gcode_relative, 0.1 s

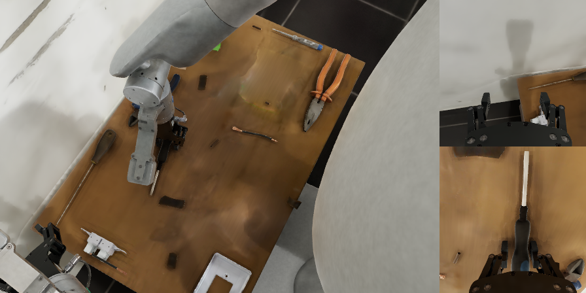R 423 -98 20, 0 -1 -100, 97 26 0, 30. L 463 219 199, 79 -15 -59, -18 -98 1, 69. Camera 147 201 862, 19 -37 -91, -89 -46 0

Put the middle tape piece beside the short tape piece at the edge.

T1 G91 G1 X-0.5 Y-8.5 Z12.8 A0.1 B0.1 C0.2 S31.5
